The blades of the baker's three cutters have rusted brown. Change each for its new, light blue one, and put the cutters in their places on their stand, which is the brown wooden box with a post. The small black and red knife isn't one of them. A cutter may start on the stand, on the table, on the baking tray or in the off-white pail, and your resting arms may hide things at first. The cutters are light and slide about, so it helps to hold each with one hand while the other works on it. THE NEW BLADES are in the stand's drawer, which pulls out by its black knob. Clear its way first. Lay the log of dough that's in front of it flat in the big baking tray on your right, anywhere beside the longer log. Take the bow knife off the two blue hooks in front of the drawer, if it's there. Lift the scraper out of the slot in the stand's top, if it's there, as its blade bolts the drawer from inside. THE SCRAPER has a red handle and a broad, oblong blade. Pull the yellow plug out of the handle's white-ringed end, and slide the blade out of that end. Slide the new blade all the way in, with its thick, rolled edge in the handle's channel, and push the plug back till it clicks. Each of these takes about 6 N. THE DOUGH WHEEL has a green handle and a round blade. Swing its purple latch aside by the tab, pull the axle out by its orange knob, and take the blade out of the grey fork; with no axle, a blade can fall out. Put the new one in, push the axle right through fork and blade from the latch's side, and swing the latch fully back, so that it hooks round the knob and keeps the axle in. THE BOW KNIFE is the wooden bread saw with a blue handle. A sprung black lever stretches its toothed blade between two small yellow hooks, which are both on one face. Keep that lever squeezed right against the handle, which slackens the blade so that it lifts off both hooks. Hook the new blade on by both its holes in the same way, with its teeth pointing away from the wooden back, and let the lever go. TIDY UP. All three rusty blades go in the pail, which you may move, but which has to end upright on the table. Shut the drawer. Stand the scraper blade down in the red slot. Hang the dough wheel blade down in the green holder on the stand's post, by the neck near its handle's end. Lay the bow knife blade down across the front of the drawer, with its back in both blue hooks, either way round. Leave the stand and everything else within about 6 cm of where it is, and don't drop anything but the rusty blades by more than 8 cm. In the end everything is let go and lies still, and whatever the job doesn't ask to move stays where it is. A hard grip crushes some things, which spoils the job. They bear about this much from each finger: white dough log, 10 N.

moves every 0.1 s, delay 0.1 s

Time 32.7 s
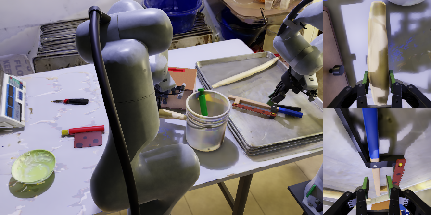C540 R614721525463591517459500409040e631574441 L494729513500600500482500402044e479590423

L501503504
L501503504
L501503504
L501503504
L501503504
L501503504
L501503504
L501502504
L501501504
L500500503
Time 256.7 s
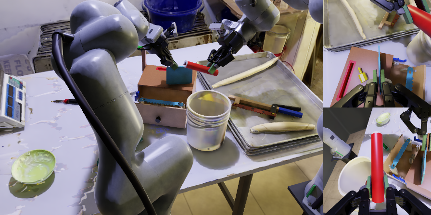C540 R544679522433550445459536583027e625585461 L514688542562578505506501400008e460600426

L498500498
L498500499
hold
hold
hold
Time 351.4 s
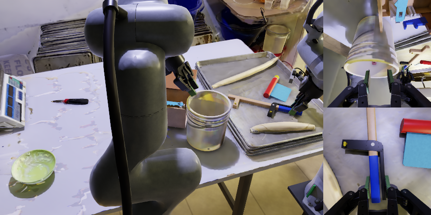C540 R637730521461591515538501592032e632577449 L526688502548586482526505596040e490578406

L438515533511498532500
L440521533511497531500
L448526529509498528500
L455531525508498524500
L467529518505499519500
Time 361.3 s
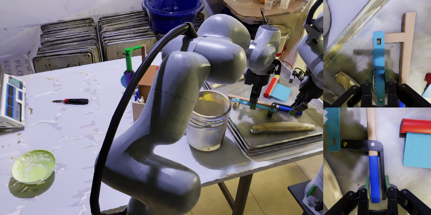C540 R637730521461591515539501592032e632577449 L594723519498600497540503592025e527611433

L502505507501497499490
L502505507501497499490
L502505506500497499490
L501505504
L501504502
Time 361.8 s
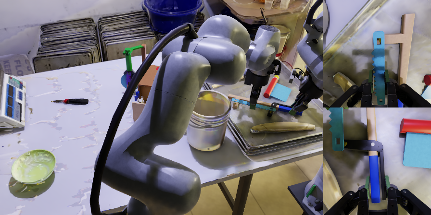C540 R637730521461591515539501592032e632577449 L595724520498600498537502593025e527612434

L502502500
L502499499
L501498499
L500498499
L499498498
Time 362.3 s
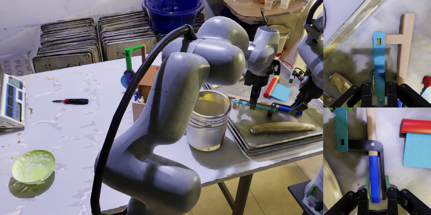C540 R637730521461591515539501592032e632577449 L595724521499600498537502593025e527614435

L499499498
L498499498
L498499498
L498499498
L498499498
L498501498
L498502498
L498504498
L498505498501500501490
L498505498
L499505498
L500504498
L500503499
L500503499
L500503499
L500502499
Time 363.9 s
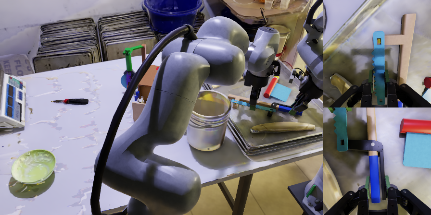C540 R637730521461591515539501592032e632577449 L595725521499600498537502593025e527614435

hold
hold
hold
hold
hold
hold
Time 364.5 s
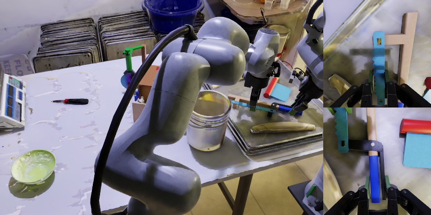C540 R637730521461591515539501592032e632577449 L595726520499600499537502593025e527613435

hold
hold
hold
L499502500
L499506500
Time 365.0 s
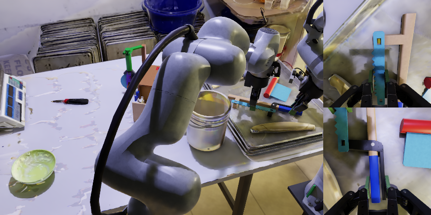C540 R637730521461591515539501592032e632577449 L595725521499600499537501593025e527613434

L500506500
L501505500
L502504500
L502504501
L502504501
L501504501
L501503501
L501503501
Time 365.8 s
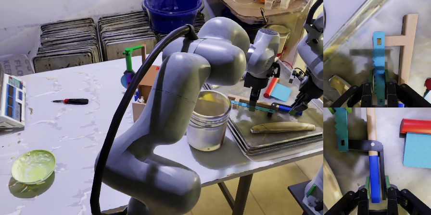C540 R637730521461591515539501592032e632577449 L594726520498600499537502593025e527613434

L502503501
L501502501
L501502501
L501502501
L501502501
L501502501
L501502501
L501502501
L501502501
L501502501
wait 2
L500496500
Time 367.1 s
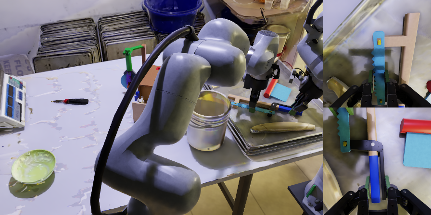C540 R637730521461591515539501592032e632577449 L595728521499600499537501593025e527614435

L500496500
L500496500
L500497500
L500498499
L500499499499501500515
L500499499499501500515
L500499499499500500515
L500499499499501500508
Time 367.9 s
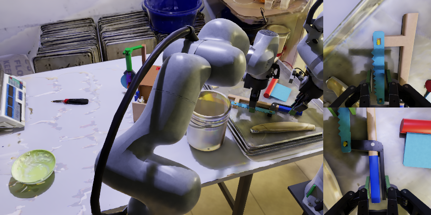C540 R637730521461591515539501592032e632577449 L595728521499600499537501593040e527615435

L499500498
L499500498
L500501498
hold
hold
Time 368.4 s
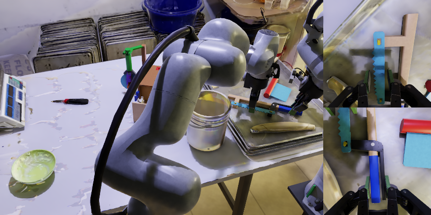C540 R637730521461591515539501592032e632577449 L595727521498600499537502593040e527615435

hold
hold
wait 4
L500487500
L500475500
L500460500
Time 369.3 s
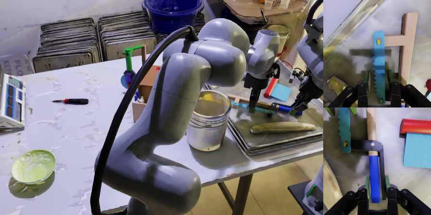C540 R637730521461591515539501592032e632577449 L595726521498600499538502593040e527614434

L499449499
L496445497500502500500
L493445496501504500500
R500500500500500500538 L479447490503515499500
R500500500500500500538 L467449485505525499500
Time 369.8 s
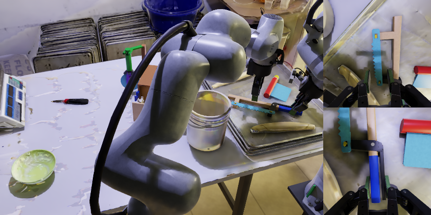C540 R637730521461591515539501592032e632577449 L596711522499600500541501591040e525608431

R500500500500500500538 L445451475506535500500
R500500500500500500529 L428450468508540501500
R500500500500500500516 L415451462510542502500
L408452457511542503500
L405456453511541503500
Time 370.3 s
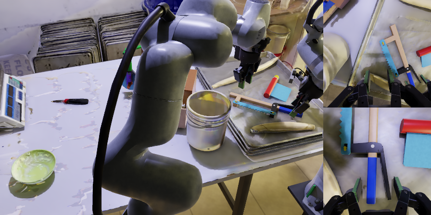C540 R637730521461591515539501592070e632577449 L578693519502600506578495562040e513590420

L405460451511539504500
L404466452511538504500
L404471454512536505500
L402478457512534505500
L401484459512532506500
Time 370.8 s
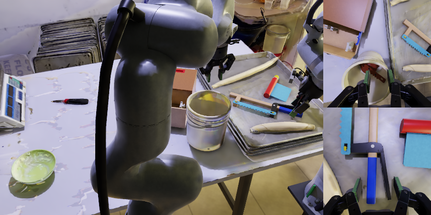C540 R637730521461591515539501592070e632577449 L542678506505598517600494507040e499574392

L401498463510526505500
L403510466509521504500
L413532474507513502500
L422550481505506501500
L442570492503502500500
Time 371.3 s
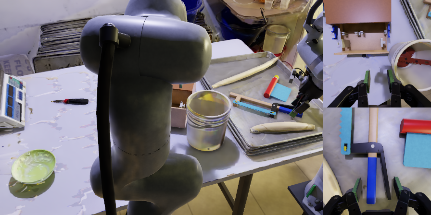C540 R637730521461591515539501592070e632577449 L506683497505597524598500480040e494571378

L458583501
L476585509
L486583514
L492566515
L495549514
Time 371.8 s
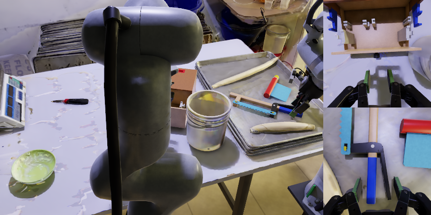C540 R637730521461591515539501592070e632577449 L495712497506597524598499479040e492573393

L497525512
L499508509
L500497506503499500500
L499493503503499500500
L499494501503499500500
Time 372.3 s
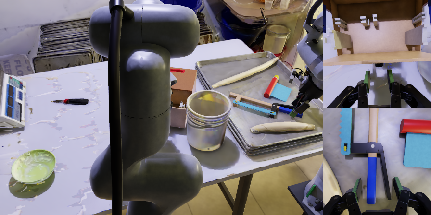C540 R637730521461591515539501592070e632577449 L494720500505597524598500479040e492577404

L500495499
L500496497
L500497496
L500498495
L500498495
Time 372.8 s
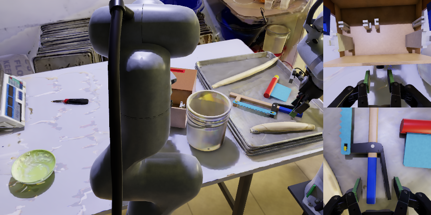C540 R637730521461591515539501592070e632577449 L494719501505597525598500480040e492577404

L500499496
L500499498
hold
hold
hold
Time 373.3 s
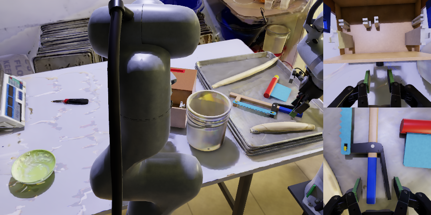C540 R637730521461591515539501592070e632577448 L494718499505597526598500480040e492576403

hold
R503485498 L502501506
R506471497 L504501512
R510451496 L505501517
R511433496503502502500 L506501521
R503430495504504504470 L506503523
R494435492505504505470 L505506524
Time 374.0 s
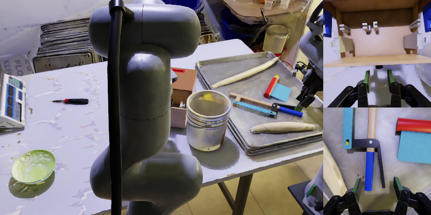C540 R641721522465593511536503593070e637574441 L495716502506596527598500479040e493577403

R471457497505505506471 L507509534497499500500
R451478503503506505488 L508510545496499500500
R439503509501506503500 L509511553497498501500
R435522515500506500500 L509511558497499501500
R448530515499505498500 L509512561498499502500
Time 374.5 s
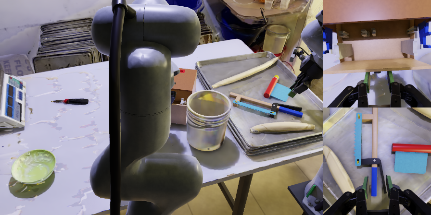C540 R625708524458589519542501591040e644572428 L499715514507596527598499479040e493580409

R466534513498503496500 L509512563498499502500
R487526513499502496500 L506512555498499502500
R499516513500502497500 L504512545498499503500
R505507512501502498500 L500512533498499503500
R504501509 L498511524498498503500
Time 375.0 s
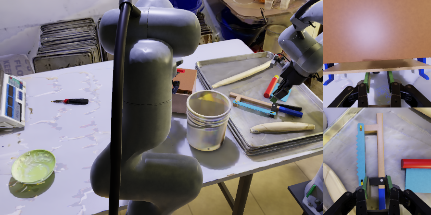C540 R616716526461590516544503590040e635573437 L502716528508596527598498478040e494585418

R502499507 L497511520498498503500
R502499506 L496510520498498503500
R502500505 L496510517498498503500
R502501504 L495510514498499503500
R502501502 L495510512498499503500
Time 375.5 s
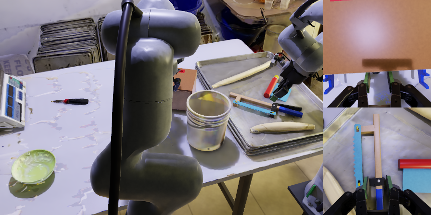C540 R617716527461590518545502589040e634573437 L503716533508596527598498478040e495587421

R501502501 L494510510498499503500
R501502500 L494510509498499503500
L494510509498499503500
L495509509498498503500
L496507508
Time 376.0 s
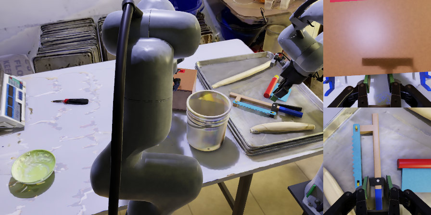C540 R617716528461590518545501589040e634573438 L502718533506597525598499479040e495588423

L498504507
L500500507
L501498506
L501497506
L501497506
L501497506
L501497506
L501497506
L501497506
L501497506
L501497506
R496509502501500500500 L501497506
R492518504502500500500 L501497506
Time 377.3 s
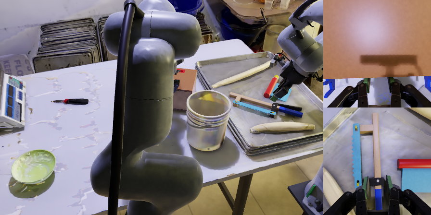C540 R617716528461590519545501589040e633574439 L502719534505597523598500480040e495589424

R491525505 L501497506
R491531506 L501497506
R492530507499500497500 L501497506
R492528508 L501497506
R494520507 L501497506
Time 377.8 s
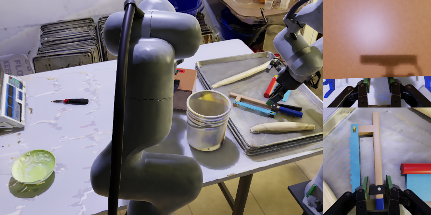C540 R613723529460589521546499589040e627576444 L502719534505597523598500480040e495589424

R496514505 L501497506
R497508504 L501497506
R497506503 L501497506
R497505502 L501497506
R496505501 L501497506
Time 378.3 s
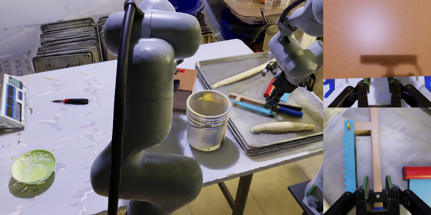C540 R612728530462590521546499589040e622579449 L502719534505597523598500480040e495589424

R497505501 L501497506
R498504501 L501497506
R498503501 L501497506
R499502501 L501497506
R498502500 L501497506
